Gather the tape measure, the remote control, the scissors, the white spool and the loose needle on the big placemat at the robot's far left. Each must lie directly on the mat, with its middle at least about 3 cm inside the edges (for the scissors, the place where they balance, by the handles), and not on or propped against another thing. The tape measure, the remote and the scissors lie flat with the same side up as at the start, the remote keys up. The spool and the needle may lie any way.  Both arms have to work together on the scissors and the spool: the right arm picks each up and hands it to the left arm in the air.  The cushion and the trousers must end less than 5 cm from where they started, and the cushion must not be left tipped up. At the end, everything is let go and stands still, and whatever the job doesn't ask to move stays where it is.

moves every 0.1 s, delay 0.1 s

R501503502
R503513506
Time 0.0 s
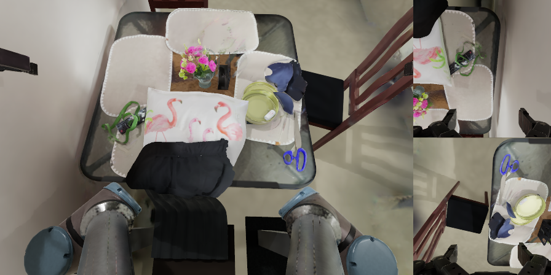C567 R609586325503588548400502503088 L393590331503589546400501504088

R505528514498501501500
R507547522497501501500
R506566529496501502500
R503585533495502502500
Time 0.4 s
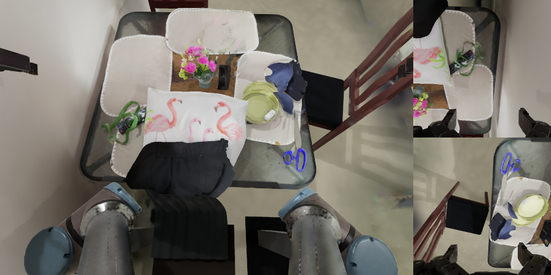C567 R610594329503588547400501504088 L393590331503589546400501504088

R496602534495502502500
R488615532494502502500
R478625526494503502500
R479598518495502501500
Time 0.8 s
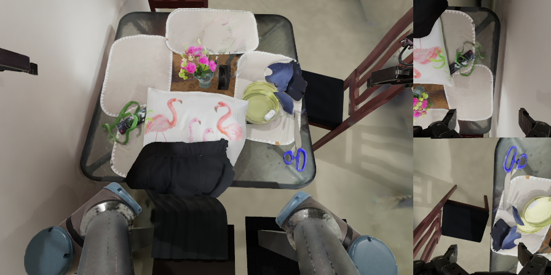C567 R609619337502590543400499506088 L393590331503589546400501504088

R472601510495502501500
R465602501495502501500
R458608492495502500500
R452609483495503500500
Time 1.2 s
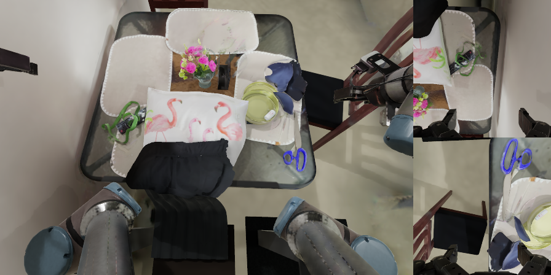C567 R602644340502592539400499507088 L393590331503589546400501504088

R450603474496503500500
R452591468496503499500
R457577466497502499500
R464560468497502499500
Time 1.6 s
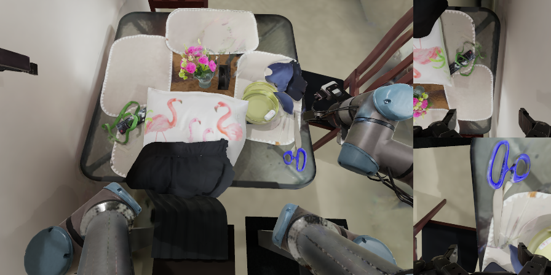C567 R592665335503593536400499510088 L393590331503589546400501504088

R474543474
R483527482
R490515489
R495508494
